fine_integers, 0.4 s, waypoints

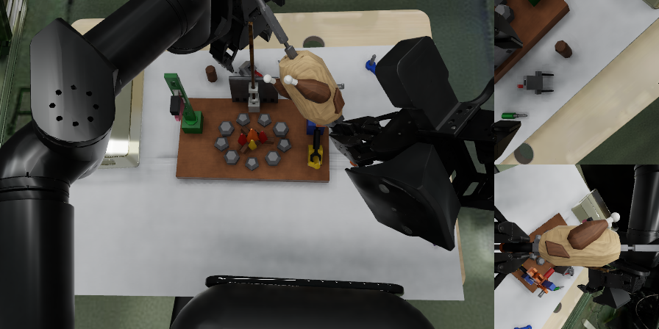R 329 -84 297, 42 55 -73, 74 -67 -7, 13. L 582 60 79, -5 -6 -100, 73 -69 1, 90. Camera 137 8 821, 29 6 -96, 1 -100 -6
32942,-8427,29740,-24109,-10366,-9100,1256,58224,6043,7937,28494,12315,-1015,8952

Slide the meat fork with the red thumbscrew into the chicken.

32940,-8430,29734,-24101,-10377,-9103,0,58077,6153,7447,28563,12334,-1030,4879
